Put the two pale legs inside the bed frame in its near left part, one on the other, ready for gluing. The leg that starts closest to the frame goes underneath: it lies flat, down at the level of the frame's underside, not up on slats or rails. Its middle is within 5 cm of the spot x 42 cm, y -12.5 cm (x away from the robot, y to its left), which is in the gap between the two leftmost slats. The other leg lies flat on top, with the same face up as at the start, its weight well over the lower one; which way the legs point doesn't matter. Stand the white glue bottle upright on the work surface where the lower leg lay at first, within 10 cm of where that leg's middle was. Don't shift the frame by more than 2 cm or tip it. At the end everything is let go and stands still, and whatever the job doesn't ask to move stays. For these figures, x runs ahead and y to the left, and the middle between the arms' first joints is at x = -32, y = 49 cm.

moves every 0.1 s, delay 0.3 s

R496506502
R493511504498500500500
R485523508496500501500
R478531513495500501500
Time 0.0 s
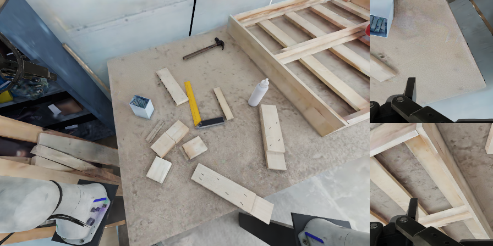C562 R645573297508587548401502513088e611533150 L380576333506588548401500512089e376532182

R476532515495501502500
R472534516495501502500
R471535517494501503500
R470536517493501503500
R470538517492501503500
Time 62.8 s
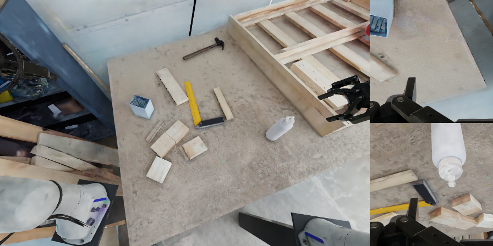C562 R613610315443582507487499401088e611505208 L380576333506588548401500512089e376532182

done
